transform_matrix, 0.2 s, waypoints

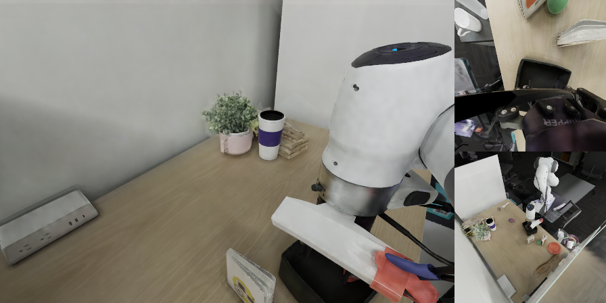R 512 226 80, -2 -1 -100, 100 -8 -2, 64. Camera 499 498 458, 55 -64 -54, -77 -63 -3
matrix: 0.077 0.997 -0.018 0.512 0.997 -0.077 -0.007 0.226 -0.008 -0.017 -1.000 0.080; gripper: 0.064

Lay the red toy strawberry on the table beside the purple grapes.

matrix: 0.283 0.951 -0.124 0.485 0.959 -0.281 0.033 0.173 -0.003 -0.129 -0.992 0.105; gripper: 0.058
